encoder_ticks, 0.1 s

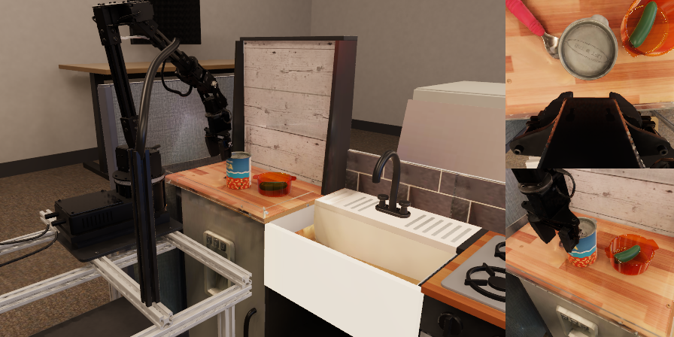R joints 14 -10 46 -4 43 19, 231 54 97, 18 0 -98, -3 -100 0, 42. Camera -329 -728 346, 62 73 -29, 76 -65 0
2207,1934,2573,2005,2541,2259,42

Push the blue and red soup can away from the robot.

2208,1937,2574,2003,2538,2259,42
